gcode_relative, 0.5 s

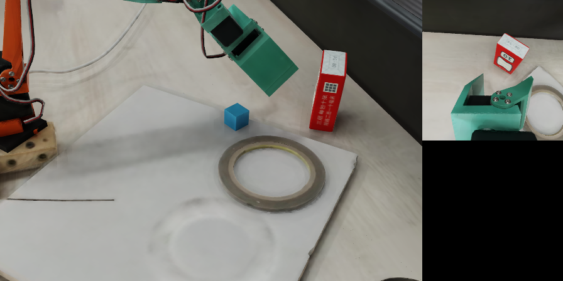R 179 196 67, 42 47 -78, 80 -60 7, 61. Camera 395 -256 361, -42 65 -63, 84 54 1

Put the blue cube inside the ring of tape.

G91 G1 X-13.4 Y-35.3 Z-6.9 A-20.4 B7.5 C14.9 S42.7
